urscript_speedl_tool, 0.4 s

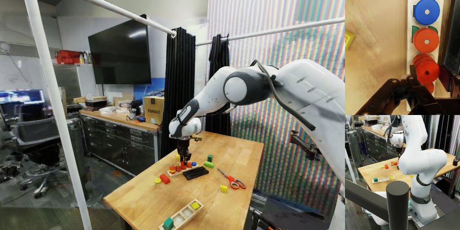R 65 504 802, 1 100 0, 47 0 -88, 35. Camera 563, 0 23 97, 100 1 0

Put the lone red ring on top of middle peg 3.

speedl(in_tool([-0.001, -0.001, 0.005, 0.00, 0.00, 0.00]), a=5)
rq_move(255)
